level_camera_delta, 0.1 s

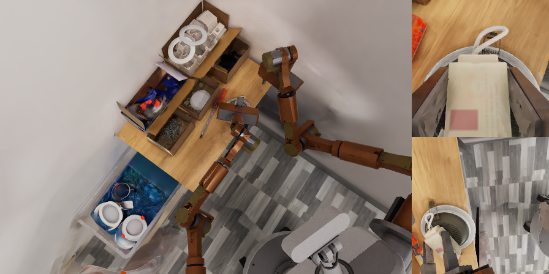R 256 1142 471, 1 100 0, 75 -1 -66, 84. L 128 1242 441, 12 79 60, 98 0 -19, 32. Camera 1295, -1 97 24, 100 1 0

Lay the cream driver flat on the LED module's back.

R500500500 L498505500500500500468
